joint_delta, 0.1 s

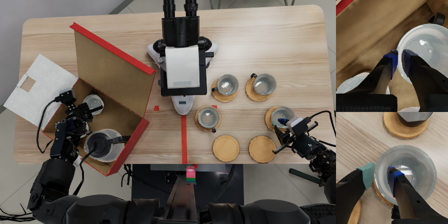R joints 7 62 -64 48 44 25 46, 230 -313 59, 64 44 -63, 56 -83 0, 17. L joints -10 -50 28 65 -65 16 28, 283 370 50, 45 17 -88, 34 -94 0, 5. Camera 143 -4 926, 14 7 -99, 1 -100 -7

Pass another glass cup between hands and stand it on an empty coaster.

R500499500499500500500502 L500500500500500500500495
